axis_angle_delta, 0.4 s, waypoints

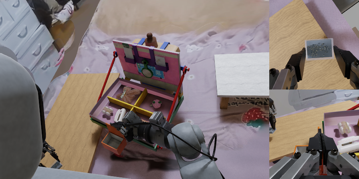R 363 105 216, 29 90 -32, 94 -34 -9, 5. L 220 363 111, -13 -23 -97, -87 50 0, 44. Camera 1 -193 860, 61 29 -74, 19 -96 -22

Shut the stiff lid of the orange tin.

right position: 0.4 -0.1 0.0; rotation: 0.32 0.95 0.01 2.1; gripper: 0.0
left position: 0.0 0.0 0.0; rotation: -0.37 0.14 -0.92 0.7; gripper: 0.0
